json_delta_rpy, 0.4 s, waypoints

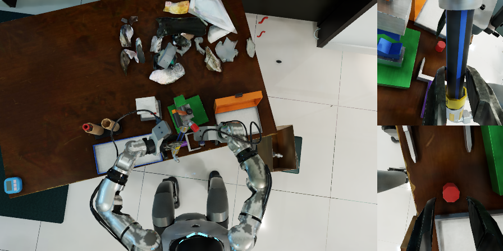R 335 -90 42, -1 36 -93, 100 1 -1, 32. L 319 33 137, 18 -87 -45, -84 -37 39, 18. Camera 261 5 1189, 10 -1 -99, -5 -100 0

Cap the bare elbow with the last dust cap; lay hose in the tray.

{"right": {"position": {"x": -1.6, "y": 5.5, "z": -26.7}, "rotation": {"roll": -0.6, "pitch": -0.5, "yaw": -0.1}}, "left": {"position": {"x": -0.1, "y": -0.3, "z": 0.1}, "rotation": {"roll": 0.0, "pitch": 0.0, "yaw": -0.1}, "grip": 0.00}}
